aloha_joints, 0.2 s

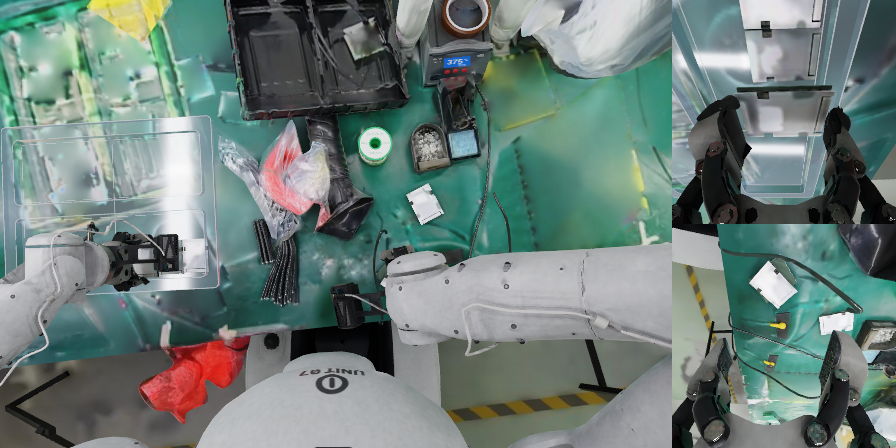R joints 46 -71 -49 -136 3 -2 46, 213 -112 183, 0 0 -100, 98 22 0, 88. L joints 73 -1 -43 -115 61 -43 -33, 240 401 77, 0 -8 -100, -100 -5 0, 71. Camera 287 -13 977, 3 2 -100, -1 -100 -2
[1.274, -0.026, -0.743, -2.001, 1.066, -0.756, -0.574, 0.59, 0.797, -1.235, -0.847, -2.365, 0.061, -0.034, 0.801, 0.73]

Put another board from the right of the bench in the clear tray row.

[1.275, -0.033, -0.741, -1.995, 1.073, -0.755, -0.599, 0.26, 0.793, -1.239, -0.852, -2.364, 0.039, -0.048, 0.795, 0.74]
